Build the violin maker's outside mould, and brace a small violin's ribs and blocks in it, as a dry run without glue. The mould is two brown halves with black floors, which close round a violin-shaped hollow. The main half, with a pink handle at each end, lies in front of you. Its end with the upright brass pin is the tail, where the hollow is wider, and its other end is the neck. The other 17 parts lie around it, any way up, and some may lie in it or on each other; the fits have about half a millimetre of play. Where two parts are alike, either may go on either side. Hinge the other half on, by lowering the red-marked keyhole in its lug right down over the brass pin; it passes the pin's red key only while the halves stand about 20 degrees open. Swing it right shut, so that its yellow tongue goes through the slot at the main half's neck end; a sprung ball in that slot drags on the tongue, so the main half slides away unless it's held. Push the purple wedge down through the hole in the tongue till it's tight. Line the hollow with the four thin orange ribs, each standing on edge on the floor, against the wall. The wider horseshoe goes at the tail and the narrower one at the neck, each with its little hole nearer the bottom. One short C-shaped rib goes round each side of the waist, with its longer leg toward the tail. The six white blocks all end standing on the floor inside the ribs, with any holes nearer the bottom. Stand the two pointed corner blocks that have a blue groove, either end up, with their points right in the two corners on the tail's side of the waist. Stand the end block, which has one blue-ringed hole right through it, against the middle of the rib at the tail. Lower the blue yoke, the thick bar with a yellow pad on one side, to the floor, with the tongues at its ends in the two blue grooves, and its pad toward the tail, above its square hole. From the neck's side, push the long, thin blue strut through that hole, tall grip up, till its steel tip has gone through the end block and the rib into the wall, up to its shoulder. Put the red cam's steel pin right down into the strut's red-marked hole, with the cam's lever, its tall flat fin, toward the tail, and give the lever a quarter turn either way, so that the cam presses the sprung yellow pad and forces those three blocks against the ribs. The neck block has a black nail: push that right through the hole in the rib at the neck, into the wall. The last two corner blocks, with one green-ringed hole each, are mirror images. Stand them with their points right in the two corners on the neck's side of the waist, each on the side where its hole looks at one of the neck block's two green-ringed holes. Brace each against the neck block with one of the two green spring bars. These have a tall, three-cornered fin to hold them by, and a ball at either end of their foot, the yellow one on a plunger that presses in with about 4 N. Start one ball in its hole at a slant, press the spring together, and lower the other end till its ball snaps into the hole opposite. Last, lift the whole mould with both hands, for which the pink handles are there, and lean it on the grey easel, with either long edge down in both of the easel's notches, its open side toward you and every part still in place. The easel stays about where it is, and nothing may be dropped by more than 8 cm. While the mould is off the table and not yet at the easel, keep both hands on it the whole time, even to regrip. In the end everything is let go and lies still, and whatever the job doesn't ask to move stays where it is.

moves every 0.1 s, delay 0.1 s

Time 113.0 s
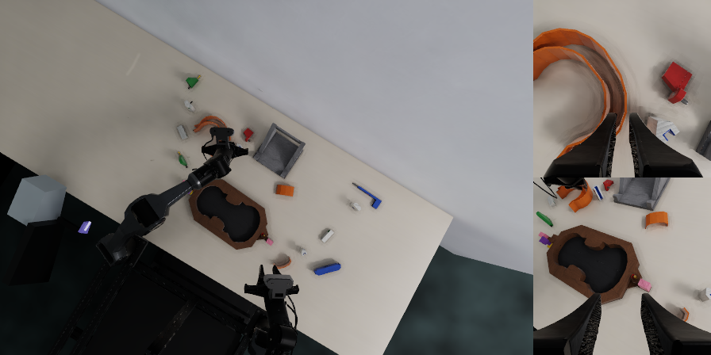C585 R501768203483575565596528492036 L461812310501588548600502493014

L502495501
L502495501
L502495501
L502495501
L502495501
L502495501
L502495501
L502500506501499498500
L502504510
L502507512502499498500
L501511511
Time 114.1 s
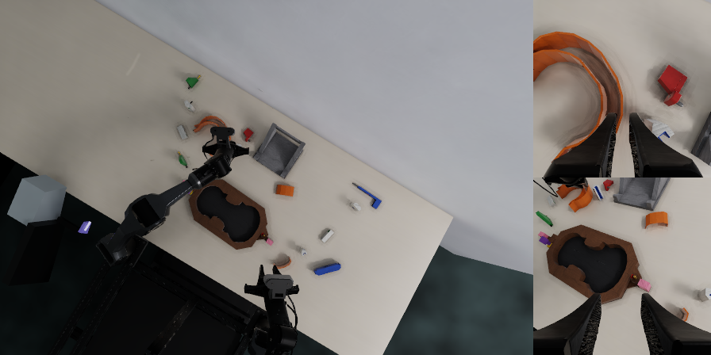C585 R501768202483575565596528492036 L462812311503587548600500493014

L499512510
L499510509
L499508508
L499508508
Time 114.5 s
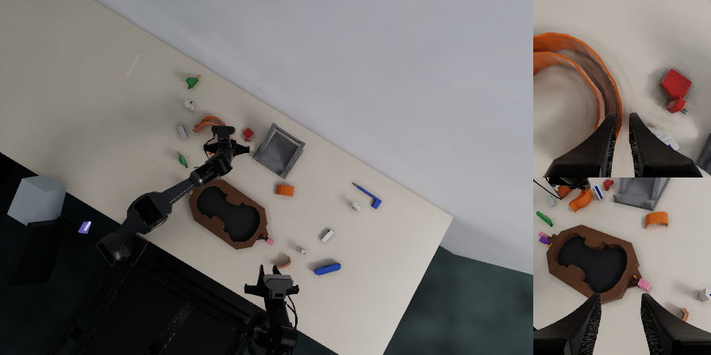C585 R501768202483575564596528492036 L462815313503587549600500493014

L500508509
L499506508
L499504506
L499502504
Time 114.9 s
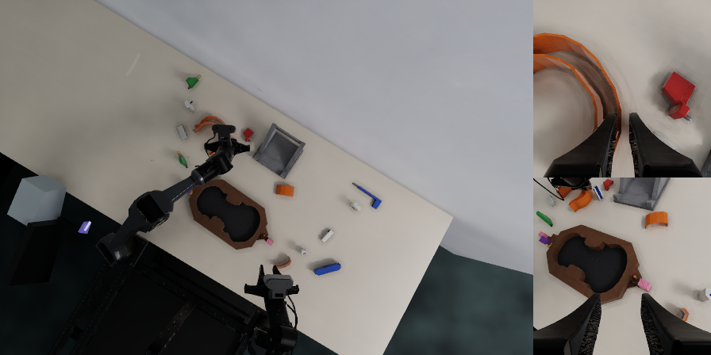C585 R501768202483575564596528492036 L462817314503587549600500494014

L499501503
L499501503
L499502503
L499501503
L499501503
L499501503
L499501503
L499502503
L499501503
L499501502
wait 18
L499502499
L499503499
L498505499
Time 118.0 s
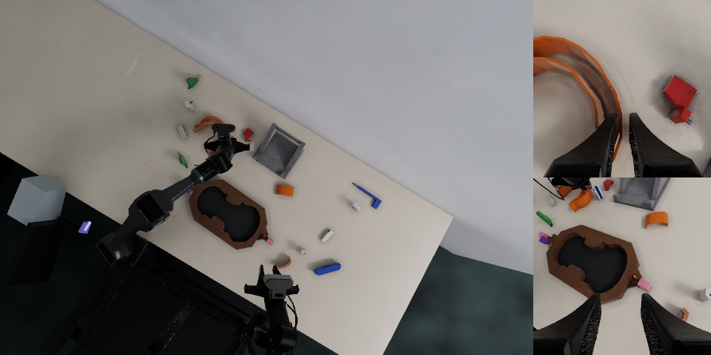C585 R501768202483575564596528492036 L462817315503587550600500494014

L497505498
L497505498
L497503498
L497503498
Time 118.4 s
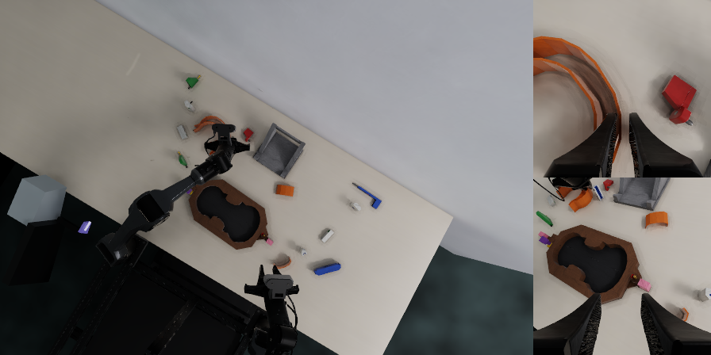C585 R501768202483575564596528492036 L462818316504587550600499493014

L497503498
L497503498
L497503498
L497502498
L498502498
L498501499
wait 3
L499500499499500501487
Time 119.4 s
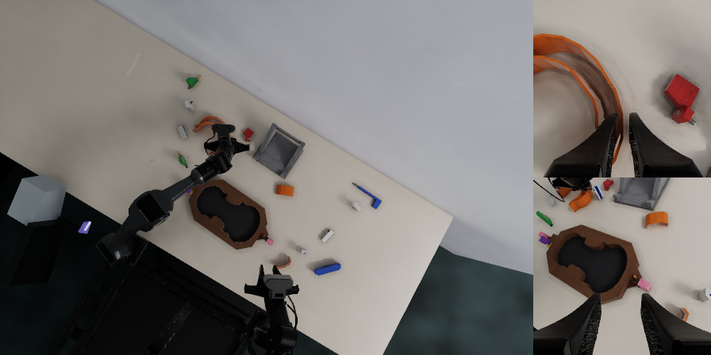C585 R501768202483575564596528492037 L462818315503587550600500494014

L499500499499500501487
hold
hold
hold
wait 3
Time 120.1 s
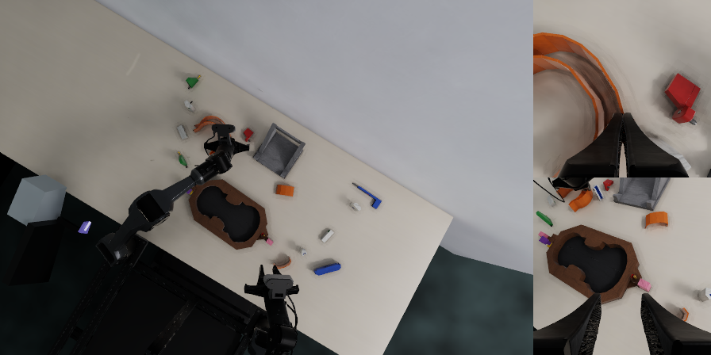C585 R501768202483575564596528492037 L462819315503587550600500493002

hold
hold
hold
hold
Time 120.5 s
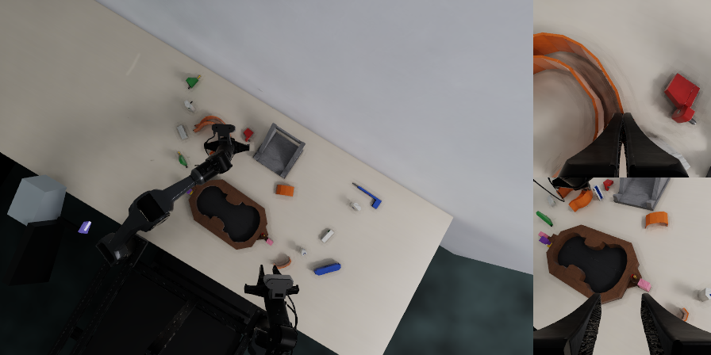C585 R501768202483575564596528492037 L462818315503587549600500493002

R506498498499502499500 L498491499
R512497496497504498500 L495483498500501501499
R521495496498509499500 L489472493500502502499
R527493497500512499500 L483462489500503503499
R525494498501511500500 L483466488500503503499
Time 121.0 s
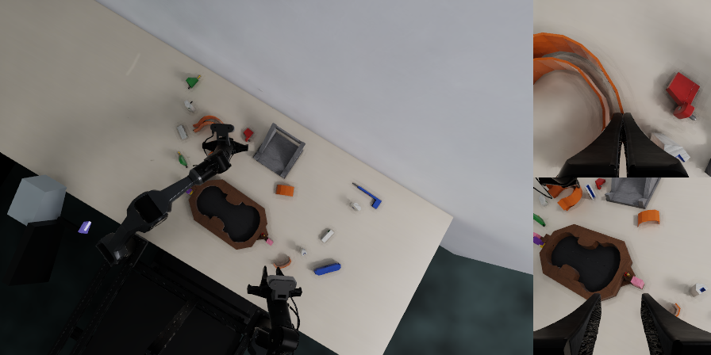C585 R504768201487576564595527486037 L460814314502587549600502492002

R524494498501511500500 L480470482500504504499
R525495497502511500500 L477474477499504505499
R526495497502512500500 L474473473499505505499
R518496498502508500500 L481479481499504504499
